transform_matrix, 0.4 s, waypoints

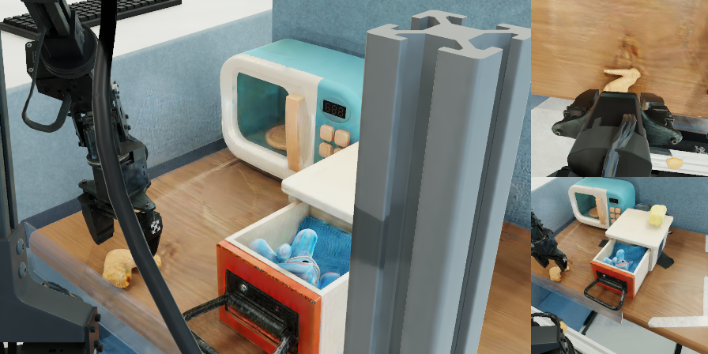R 192 186 35, 0 0 -100, 20 -98 0, 49. Camera -95 -305 403, 62 62 -47, 71 -71 0
matrix: 0.979 0.202 -0.002 0.192 0.202 -0.979 -0.004 0.186 -0.003 0.003 -1.000 0.035; gripper: 0.049

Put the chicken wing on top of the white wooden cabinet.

matrix: 0.980 0.199 -0.010 0.192 0.199 -0.980 -0.010 0.185 -0.011 0.008 -1.000 0.021; gripper: 0.050
